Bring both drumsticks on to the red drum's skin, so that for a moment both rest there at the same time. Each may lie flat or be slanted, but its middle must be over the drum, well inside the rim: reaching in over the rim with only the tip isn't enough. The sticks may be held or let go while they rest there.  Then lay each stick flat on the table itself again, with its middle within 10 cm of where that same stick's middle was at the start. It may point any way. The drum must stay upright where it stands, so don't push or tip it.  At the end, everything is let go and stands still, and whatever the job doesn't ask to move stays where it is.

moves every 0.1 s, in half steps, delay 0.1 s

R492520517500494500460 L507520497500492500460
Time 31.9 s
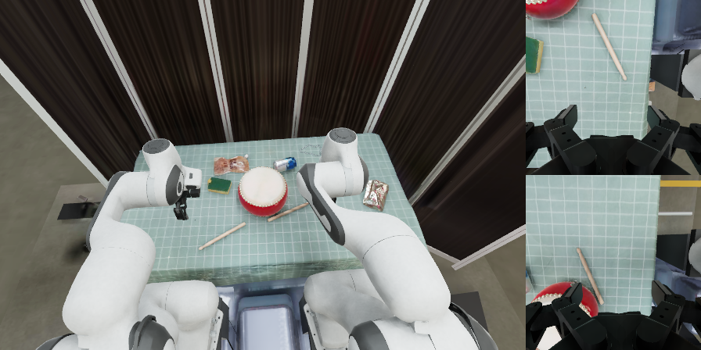C555 R551705371503600502509502400085e559620254 L425708362499600496507497400085e434620247

R484540532498488501460 L515540495502484499460
R473574556498482501460 L527570492502474499460
R468588570499478503469 L531582490502468499469
R466594573499478503478 L531592490503468501479
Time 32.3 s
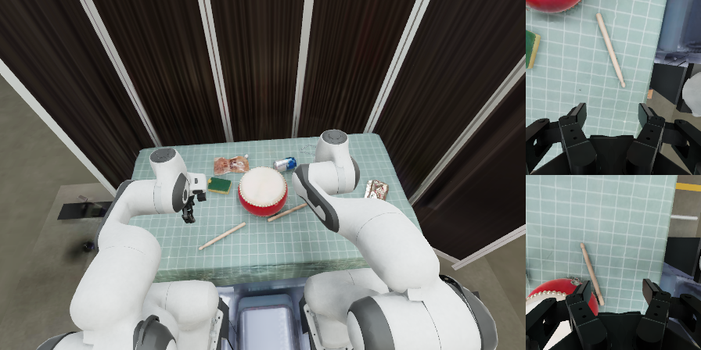C555 R546718381502600502522501402055e558616268 L430720360500600497525497403054e435619249

R467594568499478503487 L530594493504468500488
R470598564499480503500 L527598492503472501500
R474602558499482503500 L525600493502474499500
R478604548499484503500 L521600497502480499500
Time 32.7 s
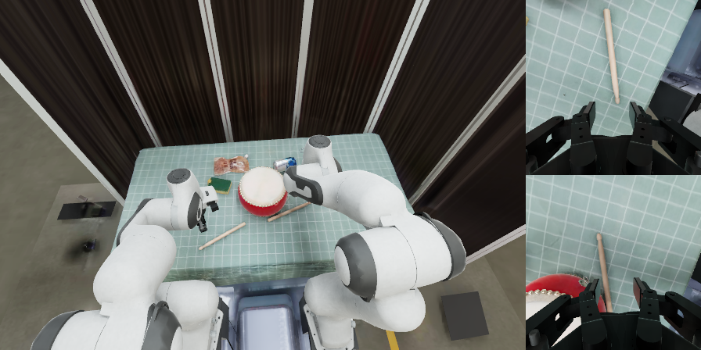C555 R541736392501600501535501406042e556612291 L435737358500600498543498410042e437616256

R481600540499488503500 L515598500503486501500
R490580522500494500500 L509578500503490501500
R495562513 L505558502
R498526505 L499526503
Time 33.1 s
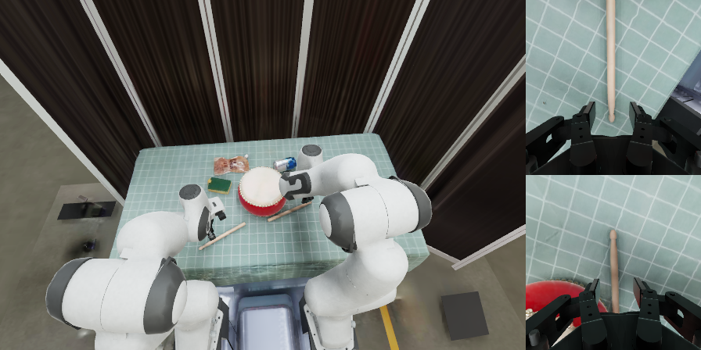C555 R538756398500600500541500409042e553616312 L438756357500600499551499414042e437613273

R498506501 L499508503
L499496503
hold
hold
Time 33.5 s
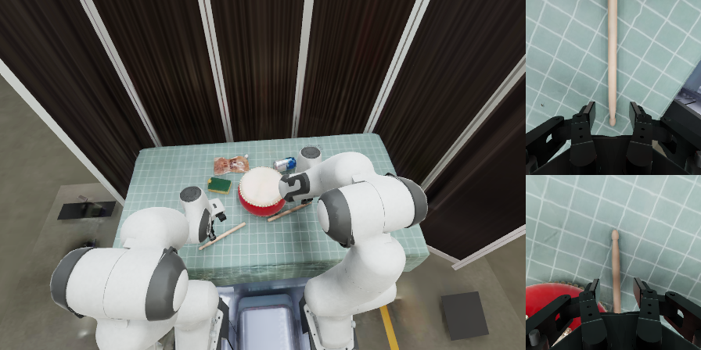C555 R537758399500600501541501409042e552616314 L438758357500600500552500414042e436612277

hold
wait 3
R500518500 L500518500
R500534500 L500534500
R498566501 L500566500
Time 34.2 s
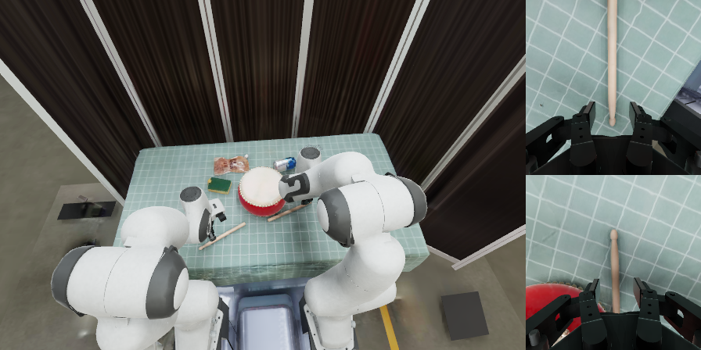C555 R537761398500600500541500409042e552618318 L438761357500600499552499414042e436613284

R498582501 L498582501
R499578503 L499578503
R498562505 L500562504
R499534507 L500536504
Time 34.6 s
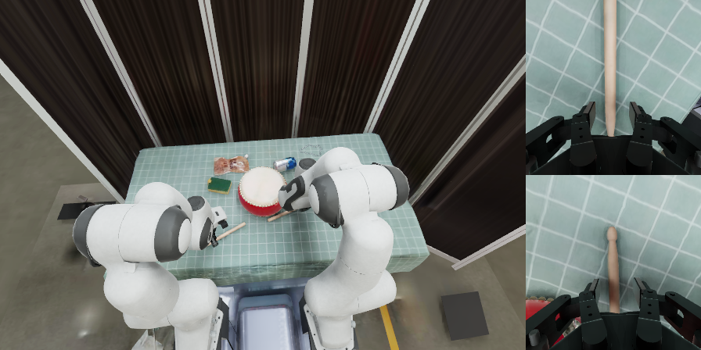C555 R537776398500600500541500409042e550623329 L438776357500600499552499414042e433615304

R499522503 L498524501
R499510503500500500460 L501510502503500501460
R499504503500500500460 L503504501503500501460
R500502504500500500461 L502502499500498500460
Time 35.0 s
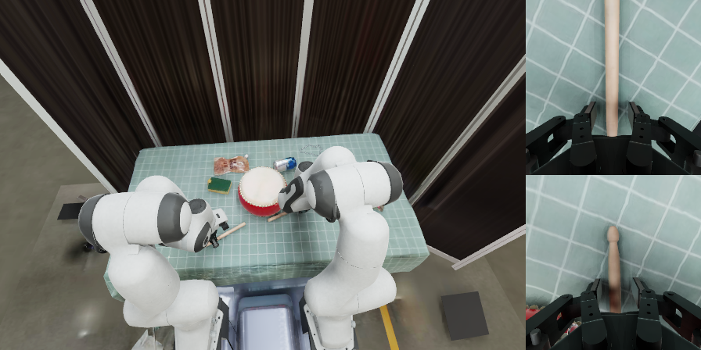C555 R537779398500600500541500409030e549625332 L438779357500600500552500414030e431618310

R501502502500500500470 L499502498500498500470
R501502502500500500478 L500502500500500500479
R501502502500500500485 L500502500500500500485
R501502502500500500485 L500502500500500500485
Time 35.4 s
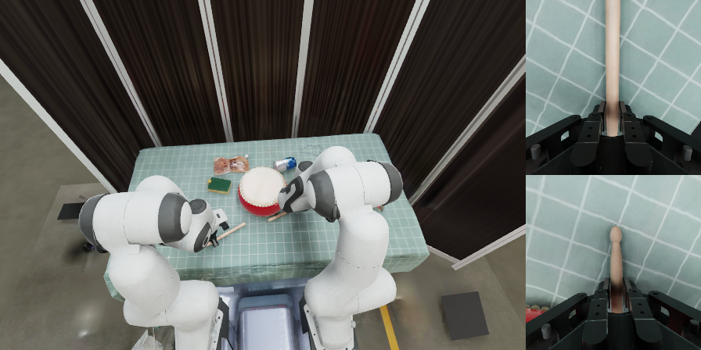C555 R537779398500600500541500409015e549625332 L438779357500600500552500415015e431618310

R500502500500500500485 L500502500500500500485
R504478485 L500478500
R509456472 L500456500
R506410471 L500412500
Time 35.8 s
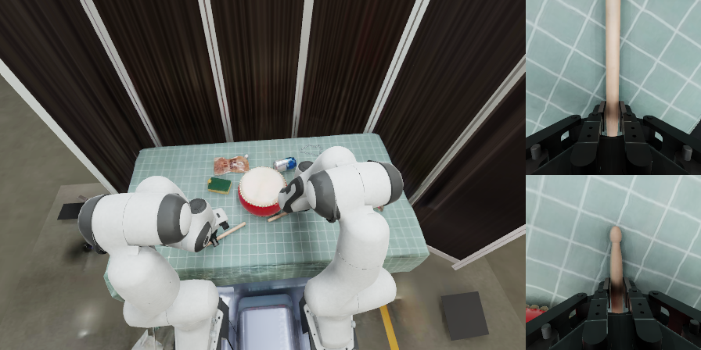C555 R538777397500600500541500409015e550624329 L438777358500600500552500415015e432617306

R502384481 L504388500
R495374498 L515374509
R491378504498498501490 L514378516
R484388514500496500490 L521386530496498500490
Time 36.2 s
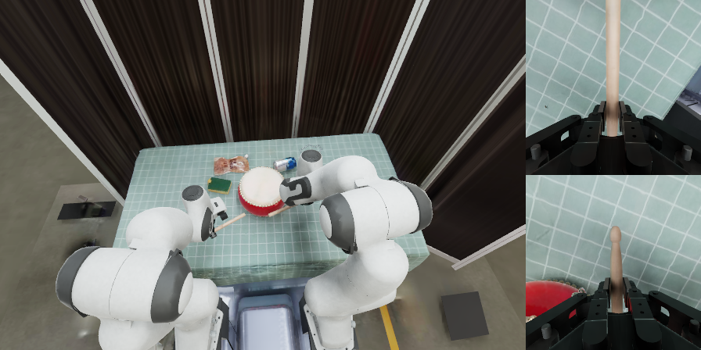C555 R538754395501600501541500409015e553615309 L439754359499600501552501414015e439613276

R480390518499494498490 L529392539
R468428530500492496490 L548428566497498503490
R459462541500492496490 L560462582496498506490e511490572
R455494550503492497490 L569494598494498505490
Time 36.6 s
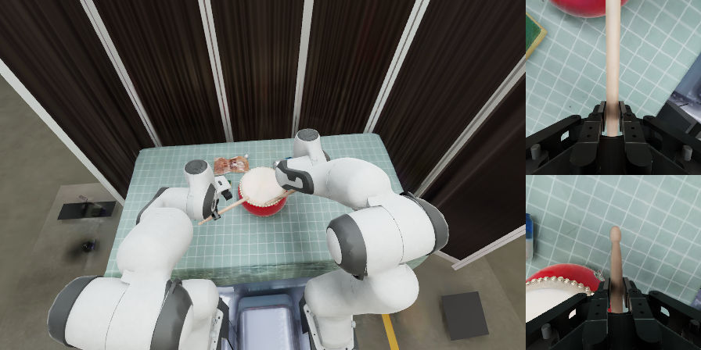C555 R533735401502600501546500411015e554613300 L447735370498600500553501415015e440614268

R455500551502492495490 L566496604495496504490
R455496551502492495490 L562496601498496505490
R452500549502490495490 L567498597496498506490
R457510546503492497490 L562508592496498506490
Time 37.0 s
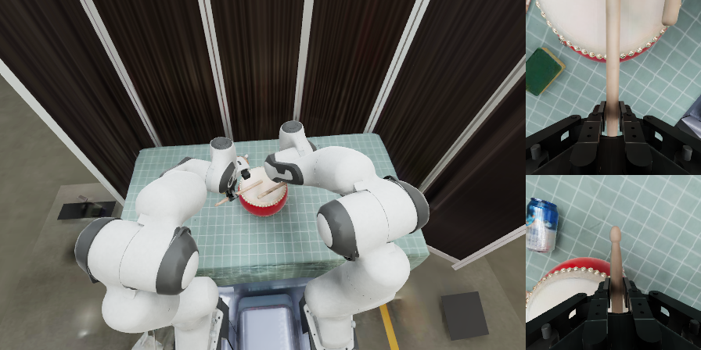C555 R523735412506600503552500414015e551615310 L461735391495600497555500416015e439614293

R465516543503494497490 L554516588496496506490
R474524530 L535526557
R484528518500496500490 L524526533
R494522505 L507518510
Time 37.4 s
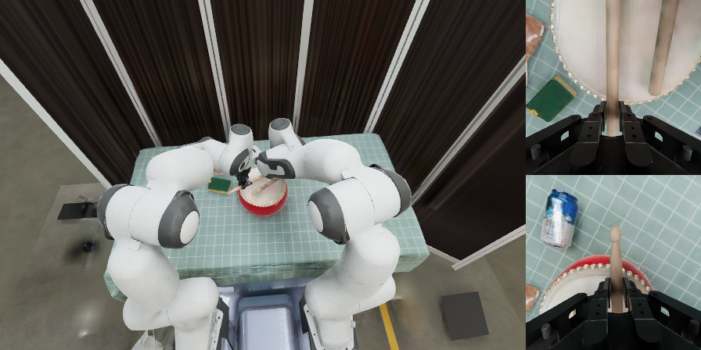C555 R517740419508600505555500417015e548619319 L472740406493600494556499417015e436619313

R496516502 L502514504
R500506500 L498508501
R499506498 L498506501
R499506498 L500504500
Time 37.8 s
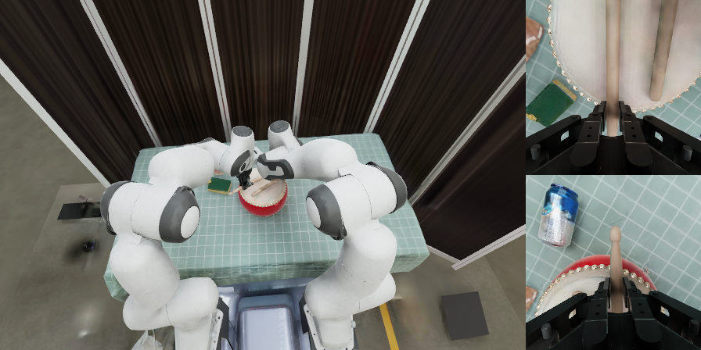C555 R516743420507600505556500417015e547620322 L472743407493600495556500417015e436620316

R499504498 L499504498
hold
R499502498 L499502498
L499502498
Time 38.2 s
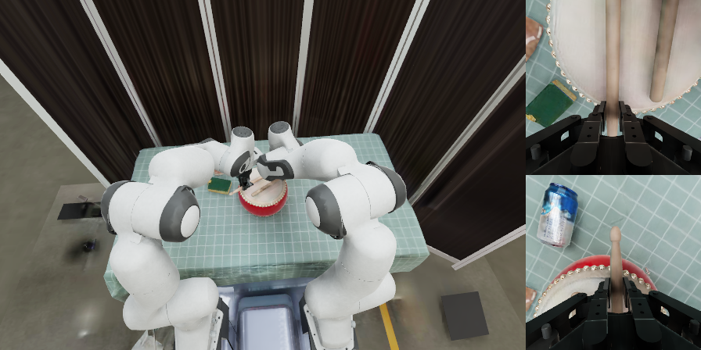C555 R516744420507600505556500417015e547620322 L472744407493600495556500417015e436620316

R499502498 L500504500
hold
hold
hold
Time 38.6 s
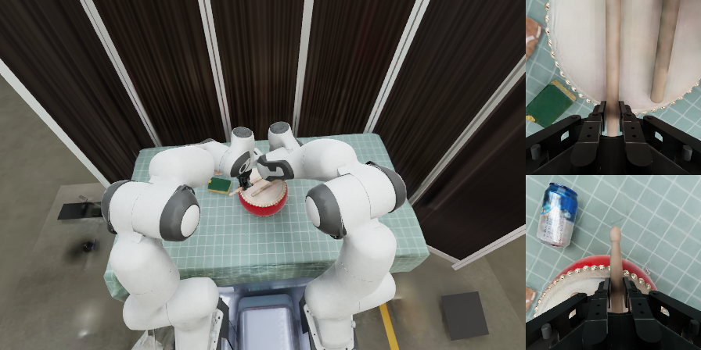C555 R516744420507600505556500417015e547620322 L472744407493600495556500417015e436620317

hold
R504476494502502499490 L492474488
R510452489 L483450477
R529444467499506498490 L458444438500502500490
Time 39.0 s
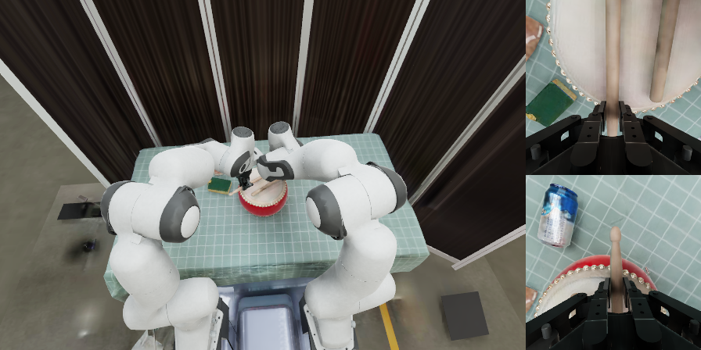C555 R517740419508600506555501417015e548619318 L471740406492600495556500417015e437618310

R541458450498508501490 L439460407
R549486444498510501490 L428488388499504498490
R549496444501508502490 L428494392
R547498445501510502490 L431500393
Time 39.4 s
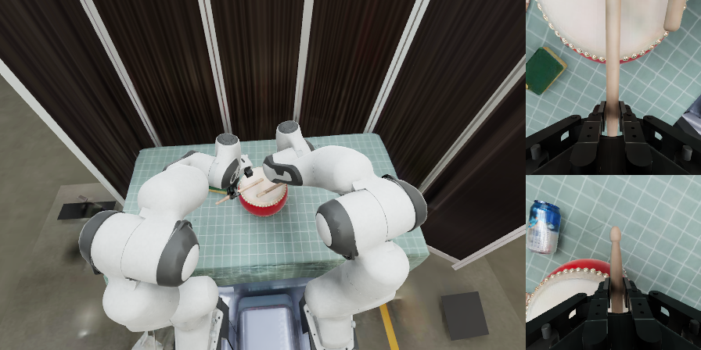C555 R525735410508600504550499414015e551615308 L458735388492600495555500416015e440613290

R546496443501510502490 L429500394502504499490
R542520448500508500490 L437522401
R538544454500508500490 L442546408
R530588469500506500490 L458588433
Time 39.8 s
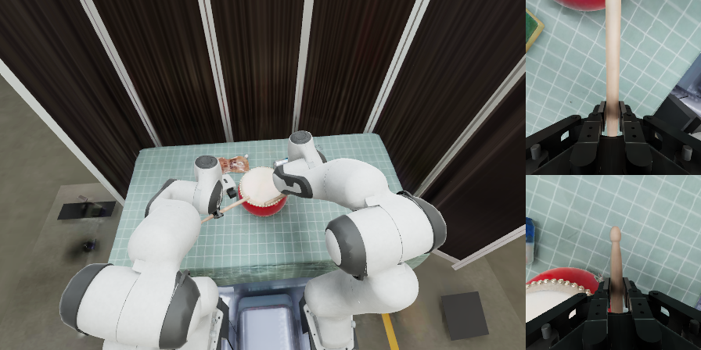C555 R534737398509600504544499410015e553613300 L444737367491599495553500415015e443614270

R521608479503504501490 L469610457501502497490
R512622492 L484622479
R508620494 L485622487
R505600502 L494602496
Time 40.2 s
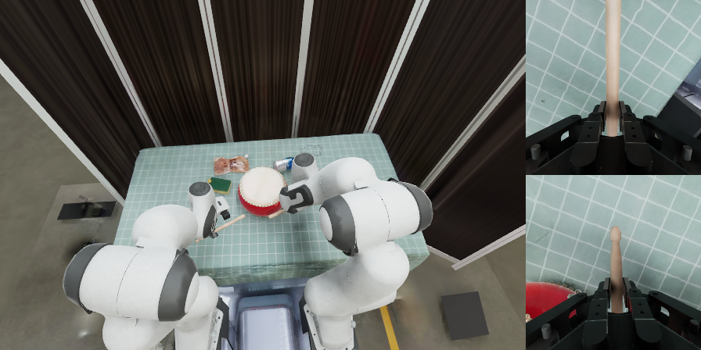C555 R538761393508600504542500409015e552616312 L438760357493600495552499415015e440613281

R503584505 L497588499
R502556508 L496558506
R503538505 L496544506e447524575
R502516504 L499526503
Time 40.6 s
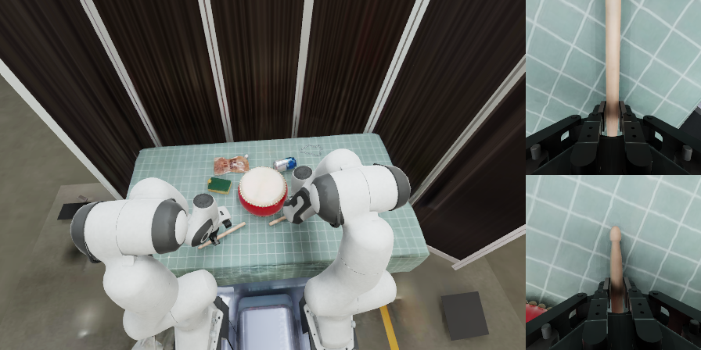C555 R539777393508600504542500409015e550622328 L438776357493600495552499415015e430616305

R502506504 L499508503
hold
hold
L496500500
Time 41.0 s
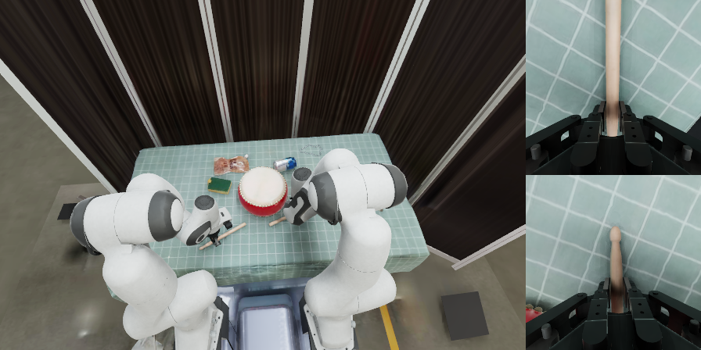C555 R539778393508600504542501409015e550624330 L438779357493600495552500415015e427618310

L496500500
hold
hold
R500500500499502498527 L500498500500500500528
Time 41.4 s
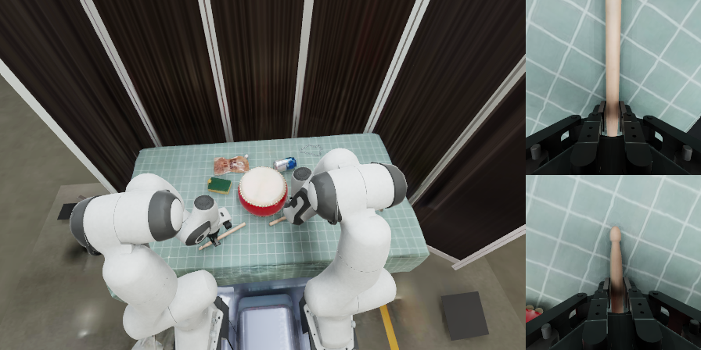C555 R539779394508600504542501409015e550624330 L438779357493600495552500415015e427618310

R500500500500502500527 L500498500500500500528
R498498501500500500527 L500498500498500501527
R500498500498500501519 L501498497498500501519
R499482498498500501510 L500482500500500500510
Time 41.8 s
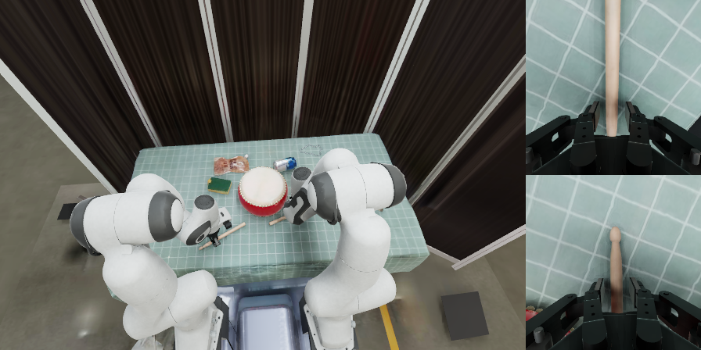C555 R539778394509600504541500409036e550623329 L438778357492600495552500415037e428617309

R500464500 L500466500
R502432499 L498436496
R500414496 L502416495
R500410496 L505404497e573486347
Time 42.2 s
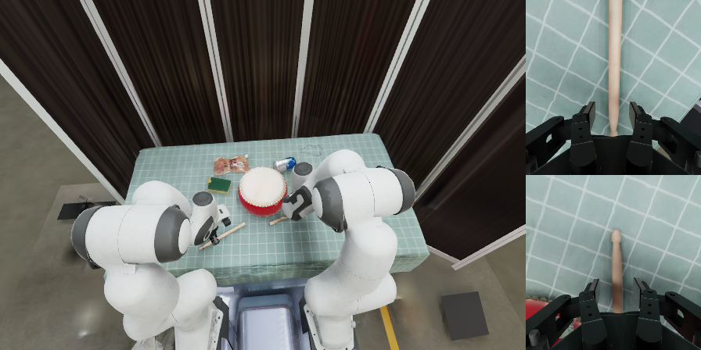C555 R539769394508600504541500409042e551620322 L437770357492600495552500415042e435614297

R499416494 L507402497e550498351
R499446494 L505438496
R500468496 L498474496
R500492496 L502496499
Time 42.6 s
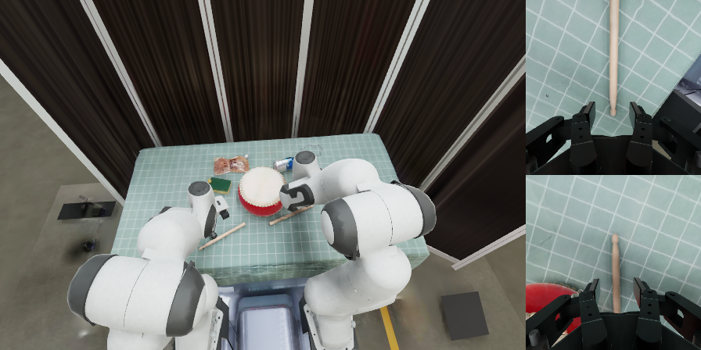C555 R539754394508600504541500409042e553614308 L437754357491600495552501415042e445613273

L504496500
L504498498
hold
hold
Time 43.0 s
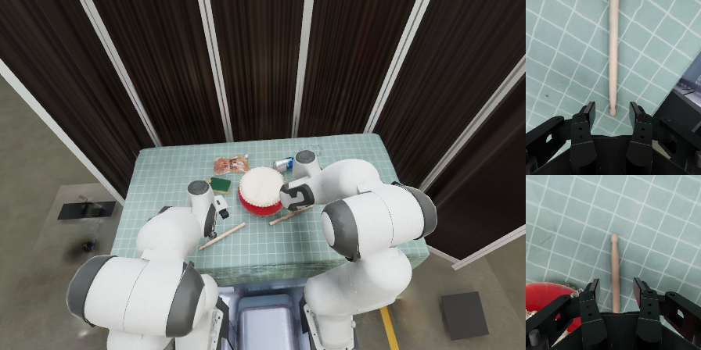C555 R539754394508600504541500409042e553614307 L437754357492600495552500415042e445613273

hold
hold
hold
hold
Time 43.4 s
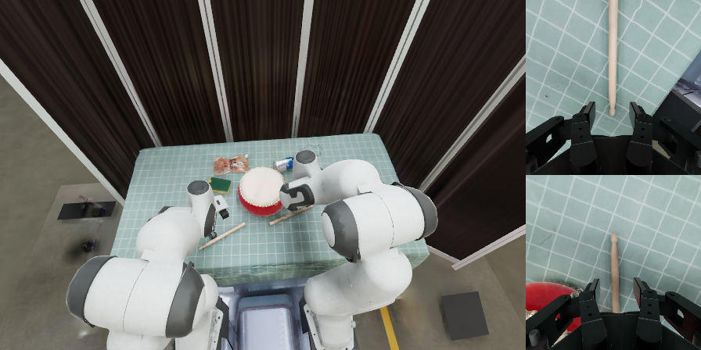C555 R539754394508600504541500409042e553614307 L438754357492600495552500415042e445613272

hold
hold
hold
hold
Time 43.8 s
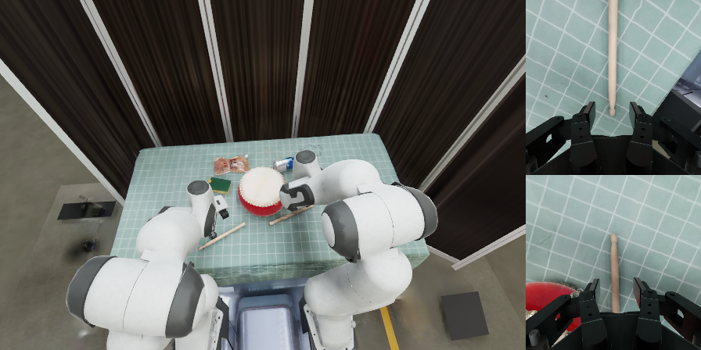C555 R539754393508600504541500409042e553614306 L438754357492600495552500415042e445613272

hold
hold
hold
hold
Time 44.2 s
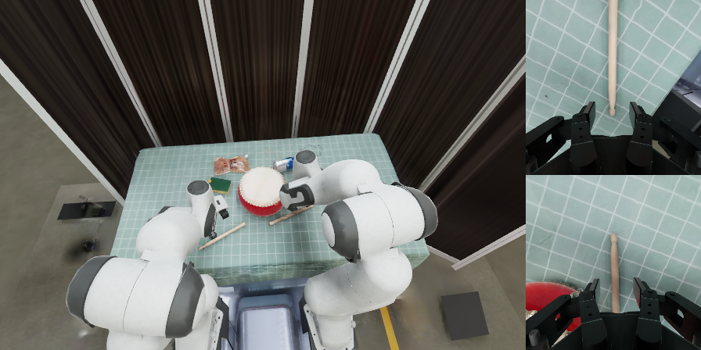C555 R539754393508600504541500409042e553614306 L438754357492600495552500415042e445613272

done
